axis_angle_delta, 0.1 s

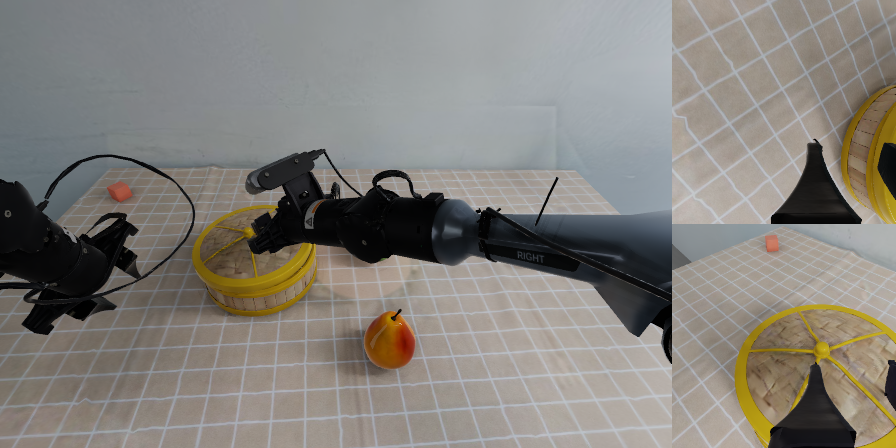R 403 123 169, 60 62 -50, 72 -70 -1, 44. L 297 321 140, 40 4 -91, 82 -46 34, 40. Camera 12 33 502, 75 -2 -66, -2 -100 2

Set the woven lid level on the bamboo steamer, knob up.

right position: -0.2 -0.2 0.2; rotation: -0.89 0.43 0.16 0.4; gripper: 4.5
left position: 0.0 0.0 0.0; rotation: -0.03 -0.99 -0.14 0.1; gripper: 4.1
